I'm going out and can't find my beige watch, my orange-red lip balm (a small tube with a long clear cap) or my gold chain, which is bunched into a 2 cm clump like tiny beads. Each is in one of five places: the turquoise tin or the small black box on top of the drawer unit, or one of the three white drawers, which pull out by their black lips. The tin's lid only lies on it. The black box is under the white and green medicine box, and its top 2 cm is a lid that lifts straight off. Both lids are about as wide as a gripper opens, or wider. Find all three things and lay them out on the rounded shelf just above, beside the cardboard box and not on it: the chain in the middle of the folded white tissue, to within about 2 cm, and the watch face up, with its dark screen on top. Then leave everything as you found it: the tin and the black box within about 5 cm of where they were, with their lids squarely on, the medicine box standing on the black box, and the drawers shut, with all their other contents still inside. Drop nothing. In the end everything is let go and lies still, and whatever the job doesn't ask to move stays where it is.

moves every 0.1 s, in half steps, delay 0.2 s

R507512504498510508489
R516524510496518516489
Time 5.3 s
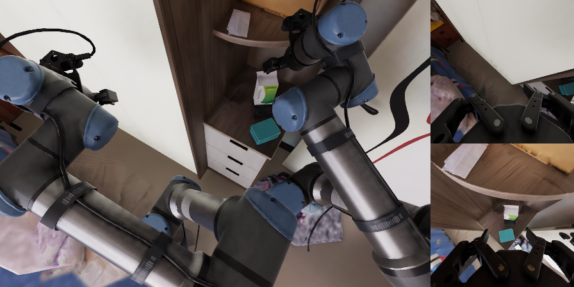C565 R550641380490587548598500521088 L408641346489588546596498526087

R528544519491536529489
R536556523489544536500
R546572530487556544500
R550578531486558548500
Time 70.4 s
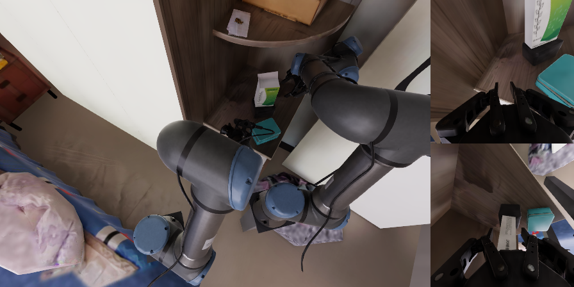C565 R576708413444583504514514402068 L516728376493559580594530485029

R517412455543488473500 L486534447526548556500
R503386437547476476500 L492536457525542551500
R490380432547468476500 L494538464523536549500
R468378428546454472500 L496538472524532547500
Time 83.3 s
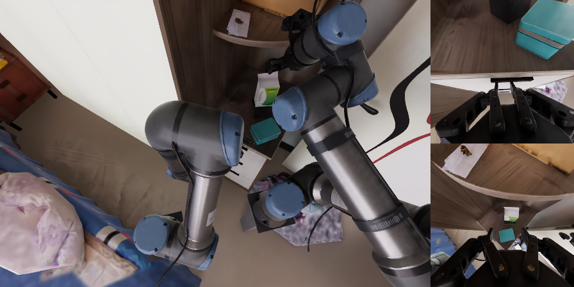C565 R550641380490587548598499521068 L520754362529581550586500450030

L484508472503504503500
L482526471509514513500
L486540482515522522500
L489564493525534535500
L491574496531542542500
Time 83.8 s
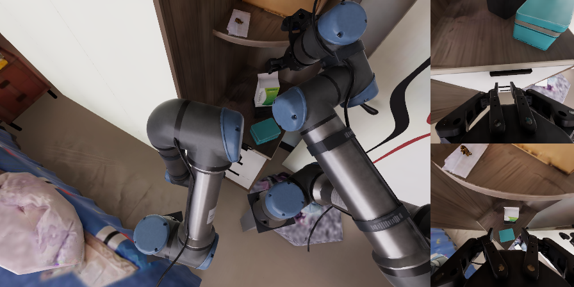C565 R550641380490587548598499521068 L518756359528581552584506446030

L493588496538546548500
L495590497543546552500
L494594499550540549500
L494592501552538548500
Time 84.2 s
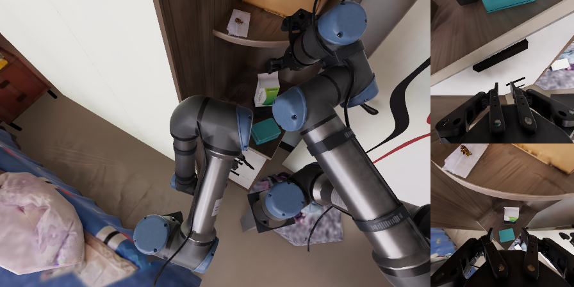C565 R550641380490587548598499521068 L517769358522575562562539431030

L496592501557532545500
L496590501562528544500
L498586501569520537500
L497584503572516534500
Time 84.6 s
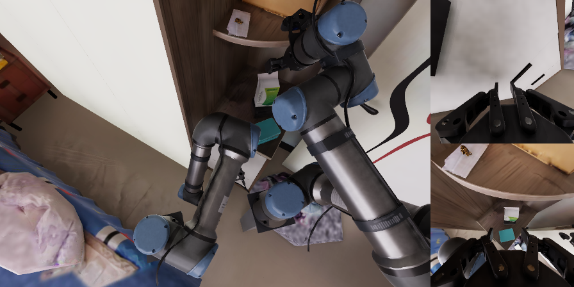C565 R550641380490587548598499521068 L516784359518560578533571438030

L499576504570512527500
L500570502564508524500
L500552500550504516500
L500540498538500513500
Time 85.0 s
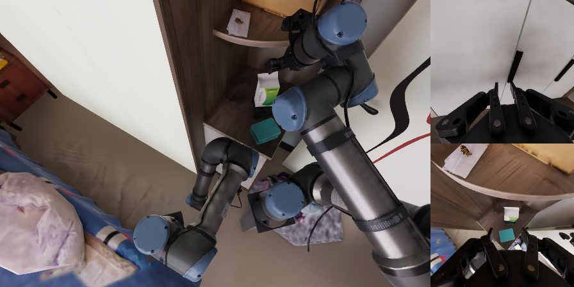C565 R550641380490587548598499521068 L515800360519520596507597478030

L499520498519500507500
L499510498507500504500
hold
hold
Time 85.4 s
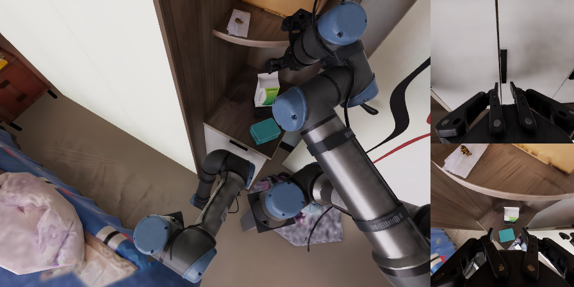C565 R550641380490587548598499521068 L516806360519500598500600500030

hold
hold
L509502514
L516502528
L521500534
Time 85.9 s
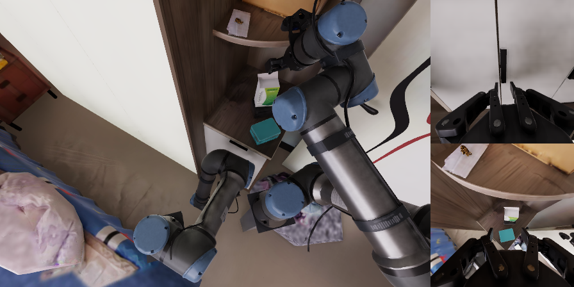C565 R550641380490587548598499521068 L515807360519501598500600499030

L518498529
L514498520
L510498517
L506498508502500499470
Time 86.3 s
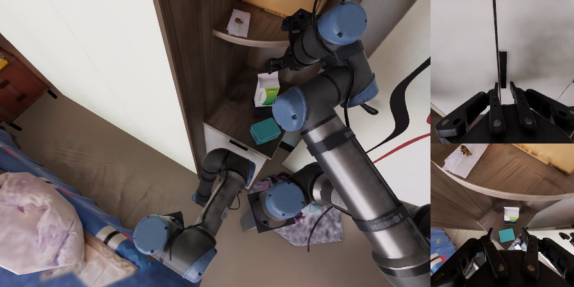C565 R550641380490587548598499521068 L518807365519501598500600499030

L505498505502500499470
L502498500502500499470
L500500498500500500485
L500500498500500500485
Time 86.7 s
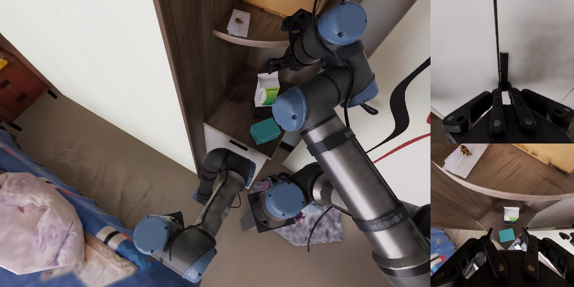C565 R550641380490587548598499521068 L519807367519500598500600500015

L500500498500500500485
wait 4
L493500486
L483500469
L469500447
L464500436
L459500431
L460500429
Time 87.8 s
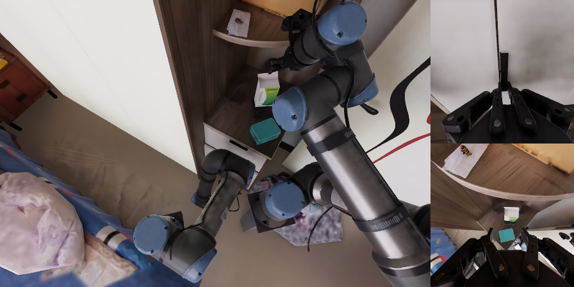C565 R550641380490587548598499521068 L516807361518500598500600500015

L465500440500502500515
L471500450500502500515
L486500472500502500515
L493500488500500500508
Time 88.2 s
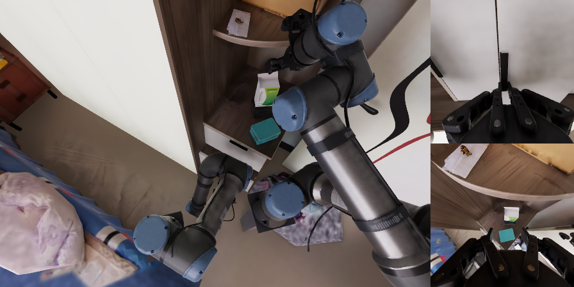C565 R550641380490587548598499521068 L509807349519500598500600500018

hold
hold
hold
L497498495496500499500
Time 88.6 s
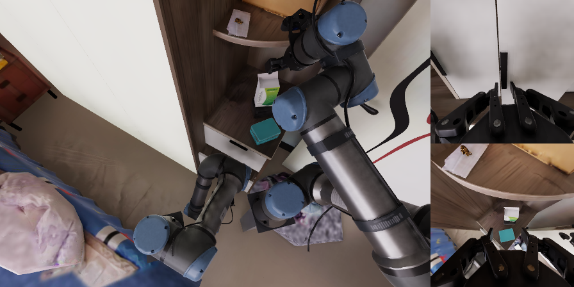C565 R550641380490587548598499521068 L508807346520500598500600500030

L498496491493500496500
L504486484478500490500
L509478480467502484500
L515470479456502479500
L519470482454500477500
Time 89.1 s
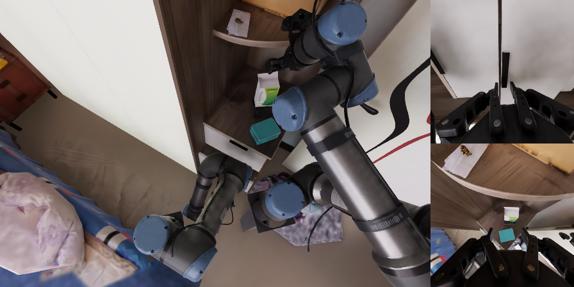C565 R550641380490587548598499521068 L508805344520507598504600492030

L525468490455498475500
L527470490455496473500
L533470498454492468500
L536472503453490466500
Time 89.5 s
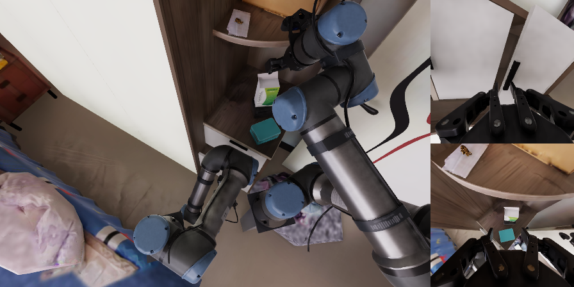C565 R550641380490587548598499521068 L511800341522532592518592464030

L543476510453488464500
L544480515454486462500
L547486519452482462500
L548492524452482462500
